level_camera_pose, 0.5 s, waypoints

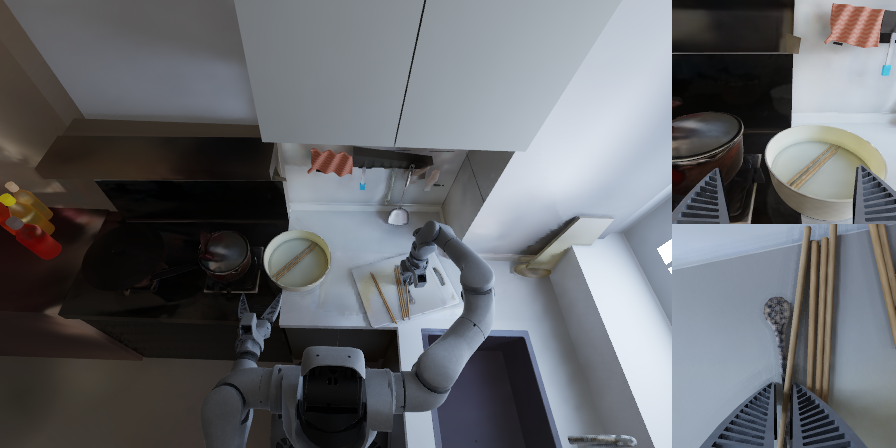R 339 1381 646, 1 100 0, -99 1 -10, 14. L -236 1176 492, 2 33 94, 100 -3 -1, 119. Camera 1412, 2 82 57, 100 -2 0
R585845412501600500401501490014 L441794373502533594600497499119

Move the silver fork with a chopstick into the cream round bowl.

R585846411500600500401500490000
